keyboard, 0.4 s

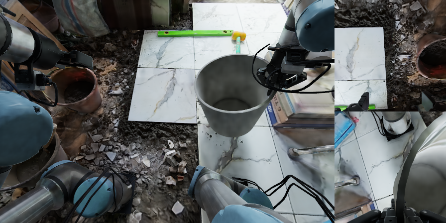R 357 432 278, 17 95 -24, -89 26 38, 7. L -290 339 323, 3 87 49, -100 1 6, 87. Camera 770, -2 90 43, 100 2 0

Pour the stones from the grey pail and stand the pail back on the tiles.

R> d26 f41 w48 i7 e18 j8 x7
